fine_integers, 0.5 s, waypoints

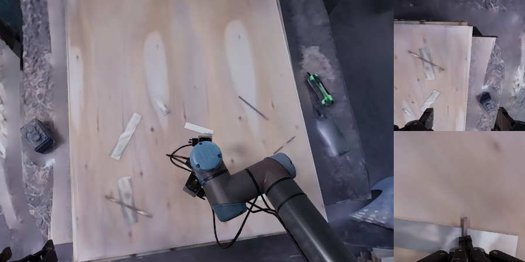R 523 -24 110, -1 0 -100, 64 77 -1, 3. L 377 390 415, 47 -1 -88, -2 100 -2, 88. Camera 392 17 1141, 26 -4 -96, -14 -99 0
52271,-2350,11044,-10607,-29521,68,339,37714,39037,41528,-289,26475,-224,8758

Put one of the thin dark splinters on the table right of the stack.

52205,-5188,14792,-10621,-29561,23,291,37715,39038,41530,-289,26475,-224,8760
